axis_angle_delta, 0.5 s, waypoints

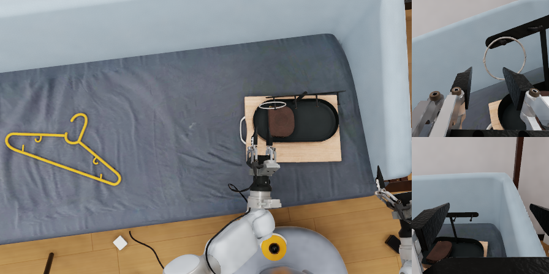R 373 -271 361, 100 3 -1, 3 -100 -6, 97. L 538 35 178, 98 -16 10, -12 -93 -33, 40. Camera 325 245 1459, 17 -3 -99, -13 -99 0

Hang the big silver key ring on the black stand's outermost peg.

left position: -4.8 0.3 -0.1; rotation: 0.13 0.76 -0.63 0.4; gripper: 9.7
